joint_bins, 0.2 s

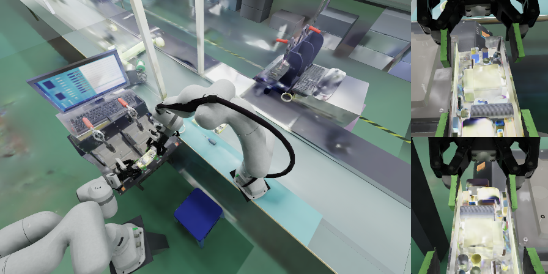R joints 42 33 -7 -118 88 118 -145, 374 116 68, -34 81 -47, 92 39 0, 74. L joints -87 -77 124 -170 5 188 114, 348 185 56, 32 -87 -38, -94 -34 0, 61. Camera -204 11 1035, 47 -24 -85, -45 -89 0

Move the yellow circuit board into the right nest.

128 128 128 128 128 128 128 217 128 128 128 128 128 128 128 59
